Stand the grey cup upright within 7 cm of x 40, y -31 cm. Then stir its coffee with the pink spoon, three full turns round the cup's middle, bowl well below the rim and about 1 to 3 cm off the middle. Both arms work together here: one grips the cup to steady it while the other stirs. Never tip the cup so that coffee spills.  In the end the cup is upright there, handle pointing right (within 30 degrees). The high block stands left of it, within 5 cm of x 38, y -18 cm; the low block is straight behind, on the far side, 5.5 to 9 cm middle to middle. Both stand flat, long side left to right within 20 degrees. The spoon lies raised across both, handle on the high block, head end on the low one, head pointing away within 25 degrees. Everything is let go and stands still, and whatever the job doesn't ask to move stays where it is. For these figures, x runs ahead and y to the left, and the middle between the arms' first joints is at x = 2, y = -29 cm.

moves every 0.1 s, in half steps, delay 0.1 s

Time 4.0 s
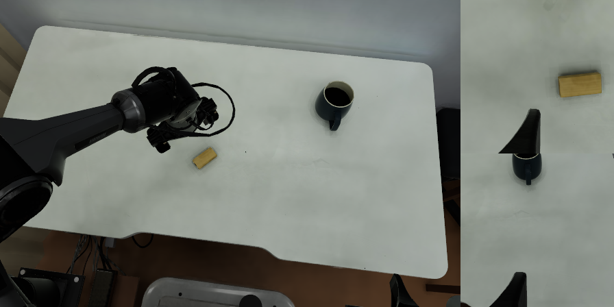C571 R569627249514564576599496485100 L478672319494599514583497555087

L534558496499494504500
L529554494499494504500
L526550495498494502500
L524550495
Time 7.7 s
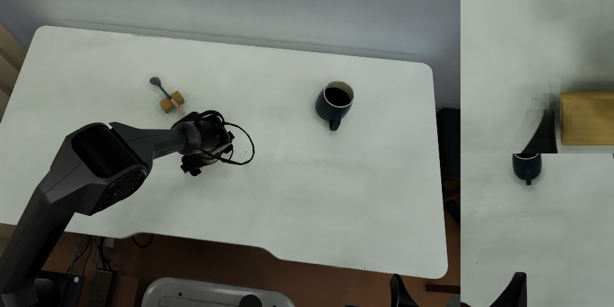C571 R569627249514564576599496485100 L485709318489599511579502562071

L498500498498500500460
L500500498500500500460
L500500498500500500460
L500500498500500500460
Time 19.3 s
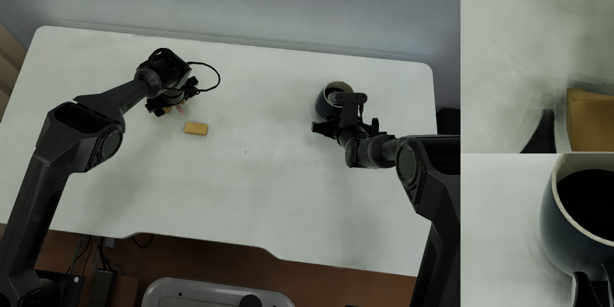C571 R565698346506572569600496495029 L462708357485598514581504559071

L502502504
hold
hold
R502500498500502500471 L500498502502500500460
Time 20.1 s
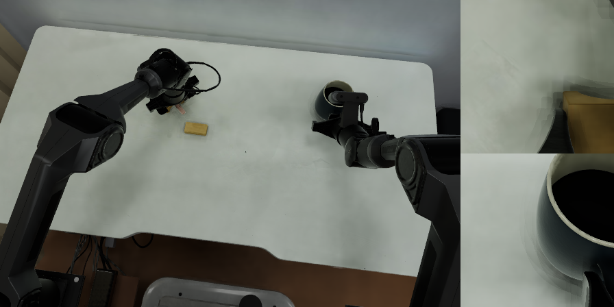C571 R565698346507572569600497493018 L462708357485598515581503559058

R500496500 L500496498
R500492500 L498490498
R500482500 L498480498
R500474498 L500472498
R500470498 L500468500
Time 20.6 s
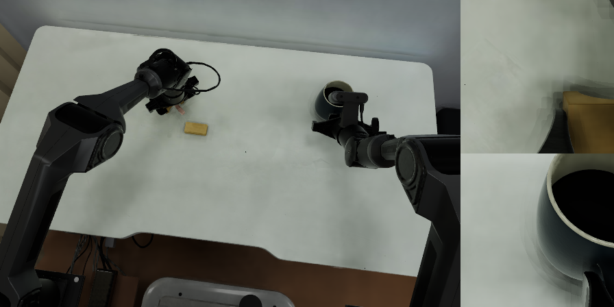C571 R565697345507573568600497493018 L462708357485598515581503559058

R500468502 L500468502
R501470508 L500478500
R502472512506500499490 L498486496
R502472514508500499490 L499490496
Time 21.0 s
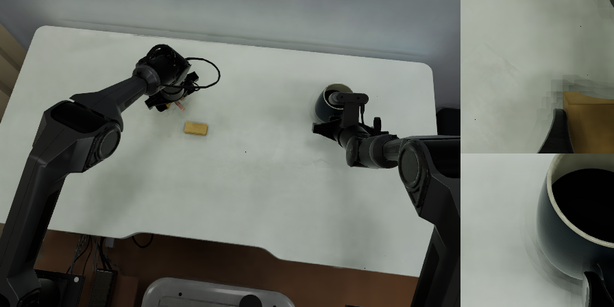C571 R565697344507575566600496493018 L462705358486598517581502559058

R502472514508500499490 L499490496
R502472514508500499490 L499490496
R502472514508500499490 L500490498
R500474516508500501490 L500492498
R500476516508500501490 L500496498
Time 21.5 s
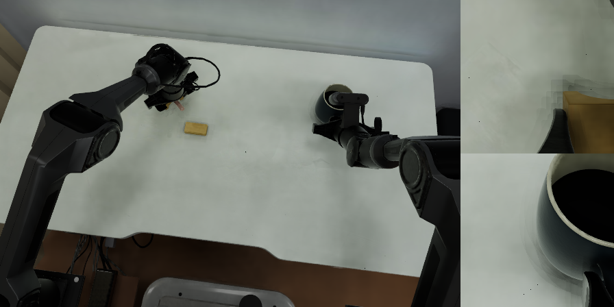C571 R565697343507575565600496494018 L462704358485598516581503559058

R500480516508500501490
R502484514506500499490
R502488512
R501492510
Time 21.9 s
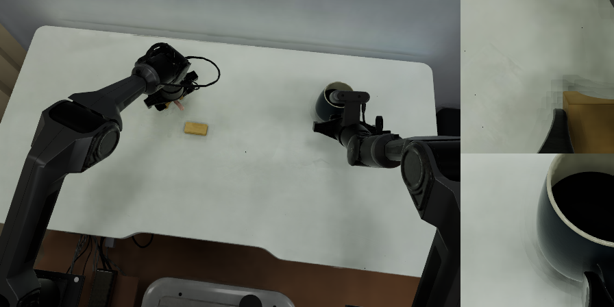C571 R565695344507574566600496494018 L462704358485598516581503559058

R501494508
R501494508
R501496506
R501496504
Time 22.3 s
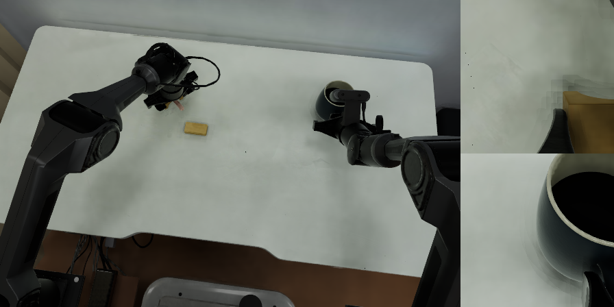C571 R565694345507574567600496494018 L462704358485598516581503559058

hold
hold
hold
R494500497500494500490 L501494496
R487500494500490500490 L503488492500504500490
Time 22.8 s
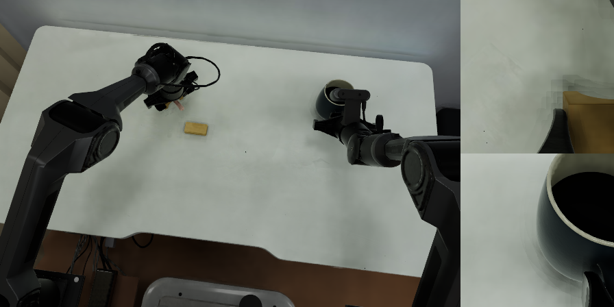C571 R565694345507573568600496494018 L462704357485598516581503559058

R470500484500476500490 L511484474500514500490
R456502473500466500490 L517482459500524500490
R445506463498456500490 L531488442502534498490
R438508460498452500490 L543492430504544498490
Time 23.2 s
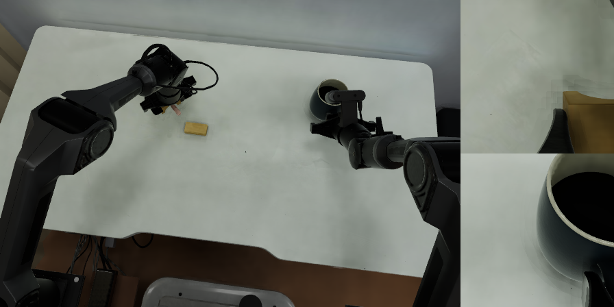C571 R559693343496572569599496510018 L461701350486598514585505552058

R438508458496452501490 L547496425504548498490
R438508458496452502490 L545498424506550497490
R438508456496452502490 L543498426506550497490
R438508456496450502490 L543498426506550497490
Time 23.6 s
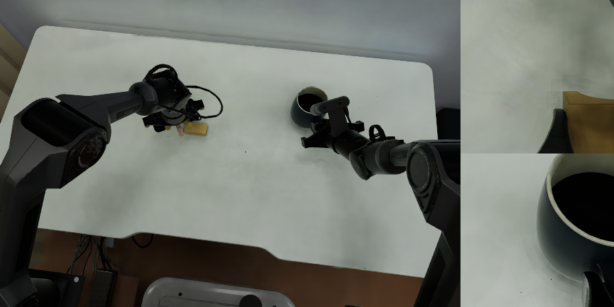C571 R549693338477572566593496536018 L466700336491598517595504529058

R438508454496450501490 L545498426504550498490
R440508453496452501490 L545498424504550498490
R440508453496452501490 L541502426504546498490
R440508453496452501490 L539508430504544498490
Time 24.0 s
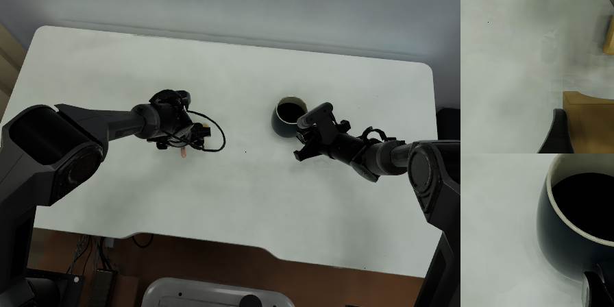C571 R539693332460572557580497560018 L471700323496598518600503505058

R436508454496452501490 L532524451504534498490
R436508456496452501490 L524536469504526498490
R436510456496452501490 L516540486502514498490
R438514454496452501490 L509544493500508498490
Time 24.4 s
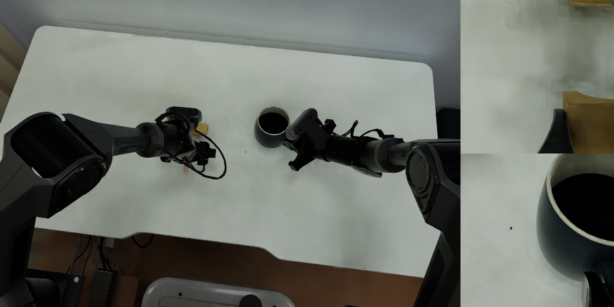C571 R529692326446571545561496579018 L473703318500598520599503490058

R448524456494460499490 L505536495
R459532461492468499490 L506526499
R476538471492480499490 L506516501
R489544479492490499490 L506512501
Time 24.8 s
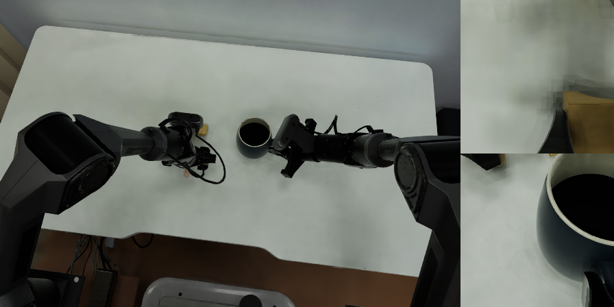C571 R521693321437571533542496591018 L473707317499598519599503488058

R498540484494498499490 L506510503502500498523
R500536486494500499490 L506510501502500498523
R500528486 L506510501502500498519
R499520490 L504510499
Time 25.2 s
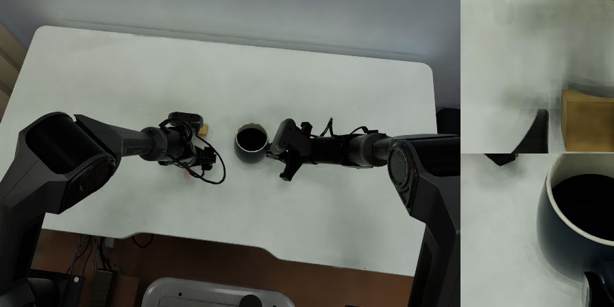C571 R521697320437571531541496591018 L473707317500598520599502489080

R499516490 L504508499
R499516490 L502504500
R498516488494502499490 L502486500
R500516488494502499490 L502468500
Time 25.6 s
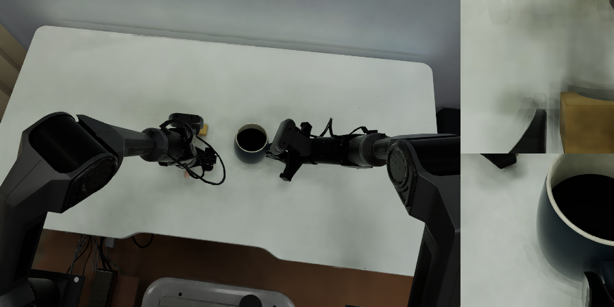C571 R521697320437571531541496591018 L474708317500598520599502489080

R501514490 L502446498497498494500
R501512492 L501430494496496488500
R501512492 L496442486493490479500
R503510492 L494458483492486471500
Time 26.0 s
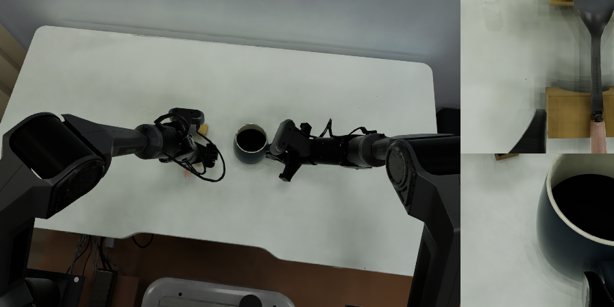C571 R521697320437571531541497591018 L475699317506598520599496489080

R505510493 L495474480499482464500
R505510493 L501478480509480459500
R503510494 L501476480521480463500
R503508494 L502474482530480468500
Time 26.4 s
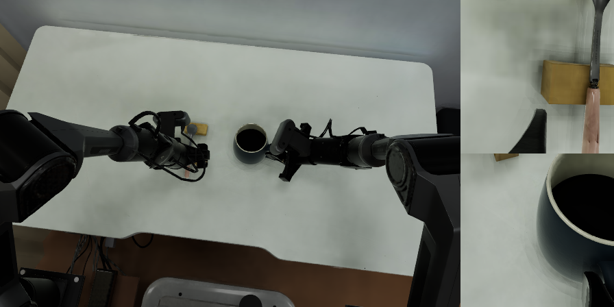C571 R521697320437571531541497591018 L474697312523595522597476500080

R503508494 L500474488538484481500
R503508496 L502474488541488493500
R503508496 L501476490543496508500
R503506496 L497476492543498519500
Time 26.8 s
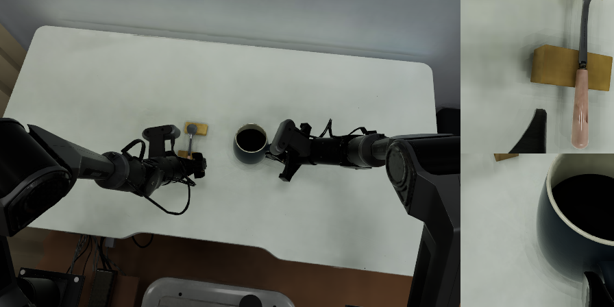C571 R521697320437571531541497591018 L474695309528588539595469501080

R503506496 L496482497530498516500
R503506496 L492486497527498523500
R503506496 L491490493528500529500
R503506496 L488492487531502536500
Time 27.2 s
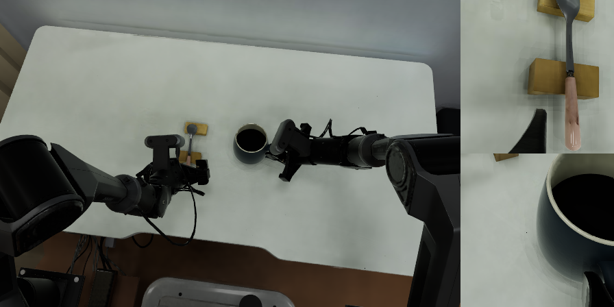C571 R521697320437571531542497591018 L475693308519581556598481495080

R502506498 L489492489529500537500
R502504498 L491492495524498529500
R502504498 L494492499519496524500
L496494501512496513500
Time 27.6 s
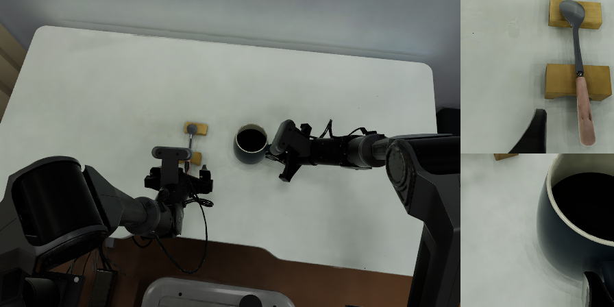C571 R521697320437571531542498591018 L474692306506574567600499493080

L496494501505498507500
L496496502
hold
hold
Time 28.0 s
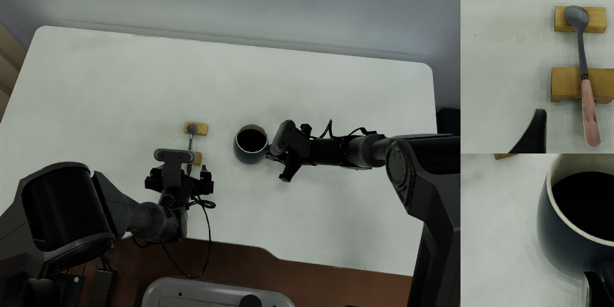C571 R521697320437571531542498591018 L473692306503573568600502493080

hold
L500508500502498500470
L500520500502498500470
L500542498500498500483
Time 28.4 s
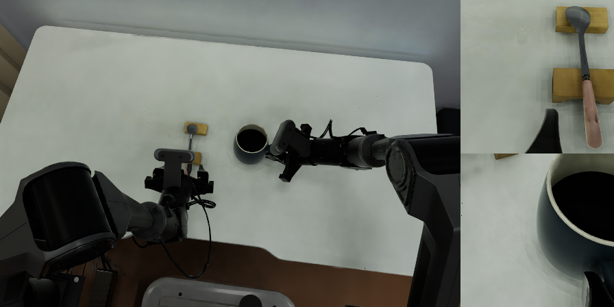C571 R521697320437571531542498591018 L473693306502573569600503494052

L502558498
L506556501
L507548505
L505532507
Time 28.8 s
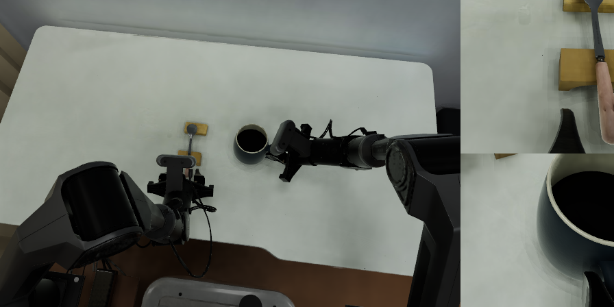C571 R521698320437571531542498591018 L473702306501573568600503495051

L503520508
L501510506502500498471
L501504504502498498471
L501502504502498498484
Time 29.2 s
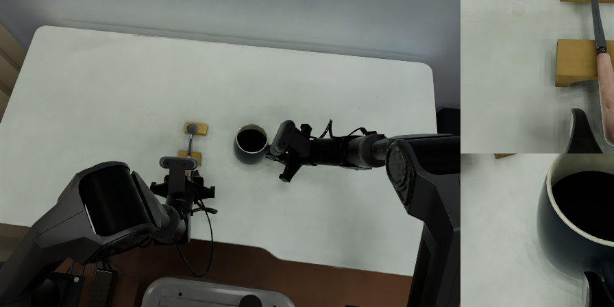C571 R521698320437571531542498591018 L473704306502573568600503495023

hold
hold
hold
hold
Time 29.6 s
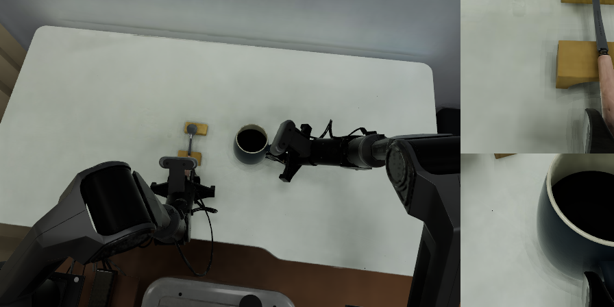C571 R521698320437571531542498591018 L473704307502573569600502495022

L500500500500502500477
L500500500500502500477
L500500500500500500489
L498500500500500500489
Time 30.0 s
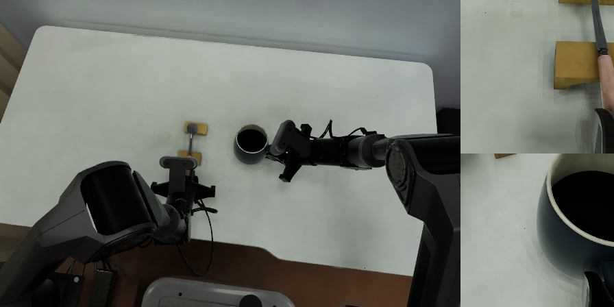C571 R521698320437571531542498591018 L473704307502573569600502494011

L498500498500500500489
L498494498
L498486498
L498472498
L498456500
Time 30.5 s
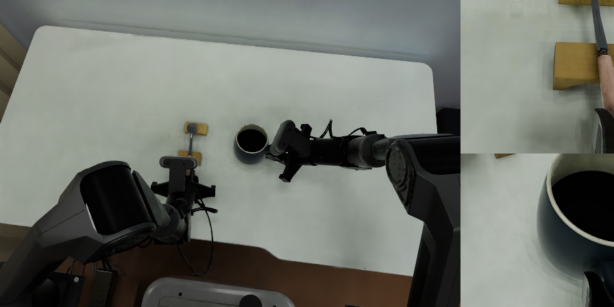C571 R521698320437571531542498591018 L474704307503572569600501495011

L498458498
L496468497
L495484495
L495492495
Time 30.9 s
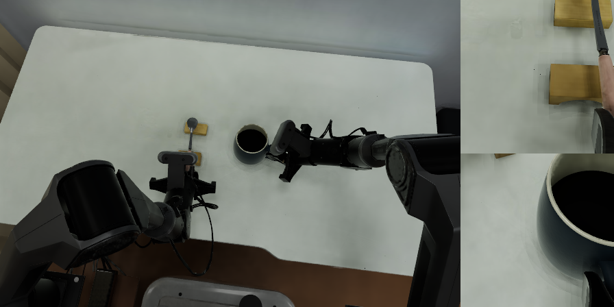C571 R521698320437571531542498591018 L474698308503571570600501494011

L495496495
L497498494
L497498494
L495498495
L498498496
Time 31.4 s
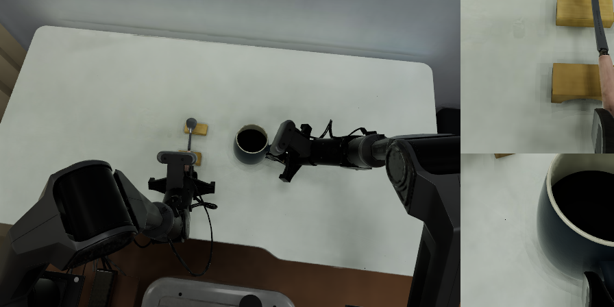C571 R521698320437571531542498591018 L473697307503572569600502494011

hold
hold
hold
hold
